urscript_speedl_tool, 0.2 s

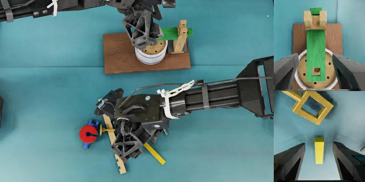R 27 822 78, 24 94 -25, 71 0 70, 33. L 57 674 356, 60 80 4, 8 -1 -100, 44. Camera 837, 0 96 27, 100 0 0

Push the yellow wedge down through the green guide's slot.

speedl(in_tool([-0.003, 0.001, 0.002, 0.00, 0.00, 0.00]), a=5) # right
rq_move(147) # right
speedl(in_tool([0.000, 0.000, 0.000, 0.00, 0.00, 0.00]), a=5) # left
rq_move(80) # left
